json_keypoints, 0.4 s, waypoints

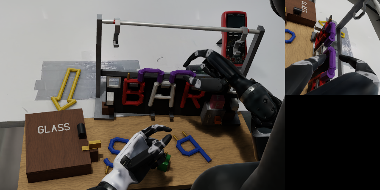R 490 -44 189, 35 83 -44, 85 -7 53, 22, tips -5 89 168, -6 136 176, -16 96 119, -34 97 119, -51 98 109. L 316 27 175, -2 -77 64, 95 -21 -23, 15, tips -13 98 169, -14 141 176, 1 103 122, 22 107 121, 38 110 118. Camera -115 202 719, 70 -17 -70, -14 -98 10
{"right": {"points": [448.5, -142.7, 241.7, 472.6, -42.0, 177.6, 507.8, -45.0, 199.6], "thumb": [-5.5, 89.2, 168.2], "index": [-5.8, 136.1, 176.4], "middle": [-16.3, 96.5, 119.1], "ring": [-33.9, 97.2, 118.7], "little": [-50.7, 97.6, 108.6]}, "left": {"points": [318.7, 119.0, 98.7, 333.1, 22.8, 171.1, 299.4, 30.4, 179.2], "thumb": [-13.4, 97.9, 168.6], "index": [-14.3, 140.9, 175.6], "middle": [1.1, 103.3, 121.7], "ring": [21.8, 106.7, 120.8], "little": [37.6, 109.6, 117.6]}}

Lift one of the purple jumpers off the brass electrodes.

{"right": {"points": [454.3, -139.7, 233.1, 480.3, -38.8, 170.4, 513.1, -42.0, 190.9], "thumb": [-5.5, 89.0, 168.2], "index": [-5.8, 136.2, 176.4]}, "left": {"points": [318.3, 118.7, 98.5, 335.1, 22.0, 170.3, 296.9, 30.6, 179.6], "thumb": [-13.3, 98.9, 168.3], "index": [-14.3, 139.8, 175.4]}}
